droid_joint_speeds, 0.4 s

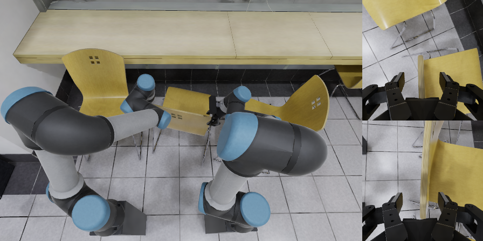R joints -196 -81 129 -140 -67 -104, 484 -197 70, 14 37 -92, 99 -5 13, 56. L joints -214 -71 114 -145 -75 -98, 580 149 81, 29 11 -95, 88 -43 22, 56. Camera -81 -11 988, 51 -3 -86, -2 -100 2

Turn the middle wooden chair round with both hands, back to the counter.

[0.01, 0.03, 0.01, -0.04, 0.01, 0.00, 0.81, 0.01, 0.03, 0.00, -0.04, 0.00, 0.01, 0.81]
